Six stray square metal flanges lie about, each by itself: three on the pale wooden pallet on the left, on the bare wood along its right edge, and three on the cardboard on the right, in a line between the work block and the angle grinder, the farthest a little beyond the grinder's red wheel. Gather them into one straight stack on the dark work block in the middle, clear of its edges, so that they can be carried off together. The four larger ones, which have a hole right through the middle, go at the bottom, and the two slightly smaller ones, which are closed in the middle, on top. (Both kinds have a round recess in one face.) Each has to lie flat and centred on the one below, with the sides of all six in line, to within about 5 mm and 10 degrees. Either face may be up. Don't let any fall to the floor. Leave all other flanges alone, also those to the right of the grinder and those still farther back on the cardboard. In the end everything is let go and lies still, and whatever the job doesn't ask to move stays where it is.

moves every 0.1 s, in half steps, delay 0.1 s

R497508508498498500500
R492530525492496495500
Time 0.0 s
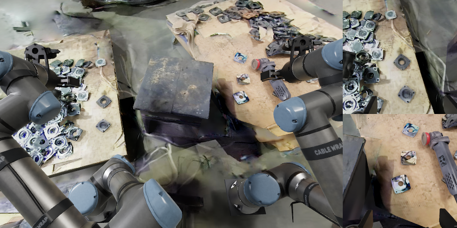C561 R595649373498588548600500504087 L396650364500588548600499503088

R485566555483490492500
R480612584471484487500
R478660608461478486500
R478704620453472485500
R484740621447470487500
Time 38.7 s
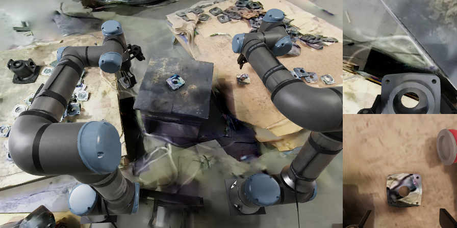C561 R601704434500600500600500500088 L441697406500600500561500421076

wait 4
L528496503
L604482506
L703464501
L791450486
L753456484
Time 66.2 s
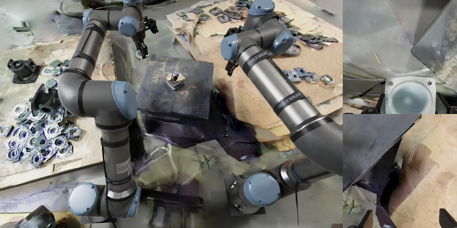C561 R571676405500600500579500562087 L457695452500600500549500413068

L630446356500488500490
L646440317500484500490
L646442293500482500490
L617454328500486500490
L609458322500486500490
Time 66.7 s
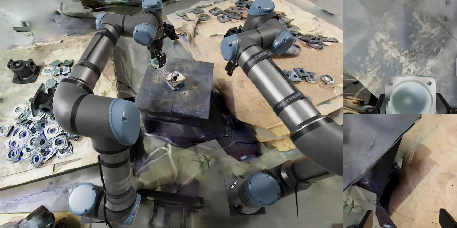C561 R571676405500600500579500562087 L480686427500600499556500417068

L590466340502488500490
L569474366502490500490
L547482404502492500490
L528490440
L513494469
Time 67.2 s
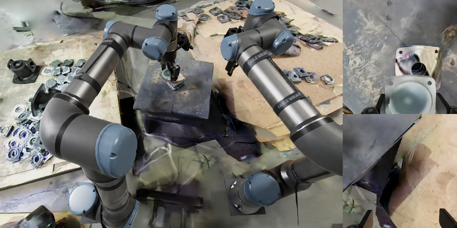C561 R571676405500600500579500562087 L493682405500600500561500421068

L506496484
L503498492
L500498496
hold
hold
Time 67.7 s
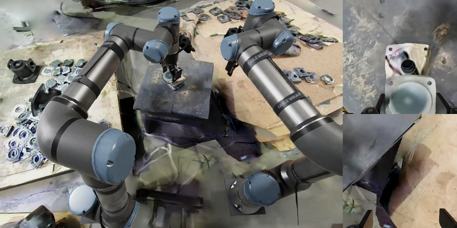C561 R571676405500600500579500562087 L494681402500600500562500421068

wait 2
L507502509
L517502516
L524504522
L532506525
L534510525
L536514527498502500490
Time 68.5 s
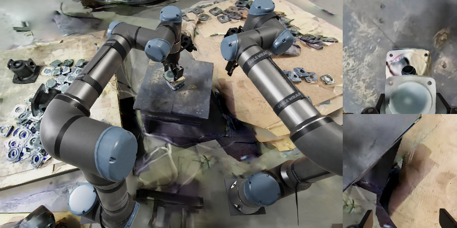C561 R571676405500600500579500562087 L496681404500600500562500421068

L532520523
L528526521
L521530516
L513532511
L509528507
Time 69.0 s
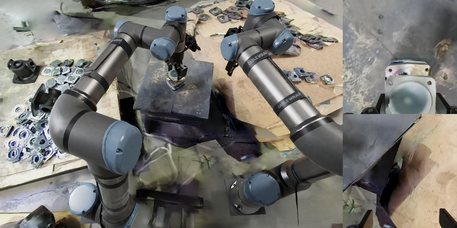C561 R571676405500600500579500562087 L500684407500600500561500421068

L506524503
L504520500
L502516500
L502512500
L502508500
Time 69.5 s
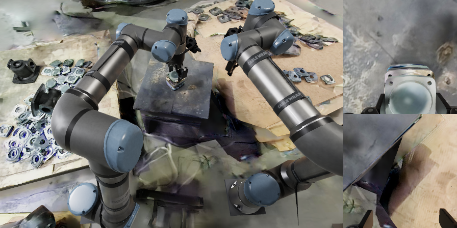C561 R571676405500600500579500562087 L501687408500600500561500421068

L502506500
L502506498
L500504498500500500520
L500502498500500500520
L500500500500500500520
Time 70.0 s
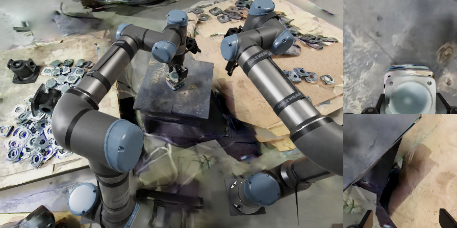C561 R571676405500600500579500562087 L501688408500600500561500421068

L500498500500500500520
L500490500500500500519
L500484500
L500474500
L500464502
